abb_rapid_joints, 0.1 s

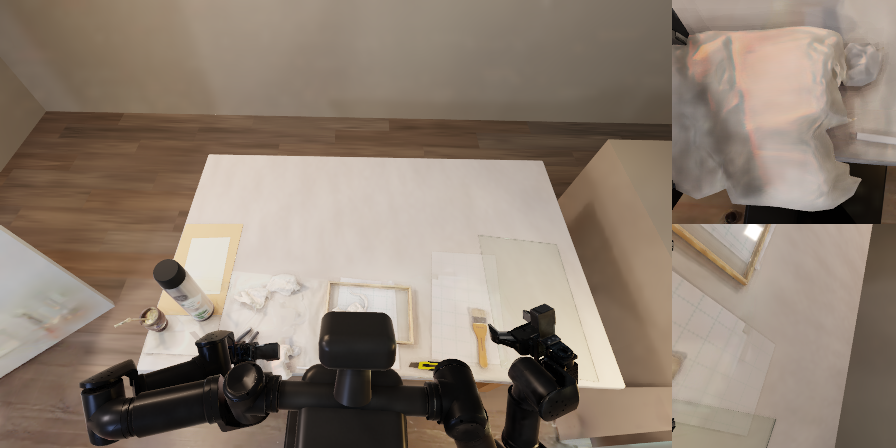R joints 26 -23 -65 -156 6 76 91, 248 -432 257, 75 30 -59, 38 -92 1, 107. L joints 105 75 51 -152 2 46 -34, 143 316 -1, 4 -17 -98, -99 -11 -2, 86. Camera -113 18 1270, 55 4 -83, 5 -100 -1
T_ROB_R: MoveAbsJ [26.4,-22.8,-64.8,-156.0,6.1,76.4,90.5], vmax, fine, tool0;
T_ROB_R: g_MoveTo 106.6;
T_ROB_L: MoveAbsJ [104.7,74.9,51.3,-152.3,2.1,46.3,-34.2], vmax, fine, tool0;
T_ROB_L: g_MoveTo 86.4;

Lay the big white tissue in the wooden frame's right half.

T_ROB_L: MoveAbsJ [105.0,72.1,53.2,-154.4,0.9,46.4,-37.8], vmax, fine, tool0;
T_ROB_L: g_MoveTo 79.7;
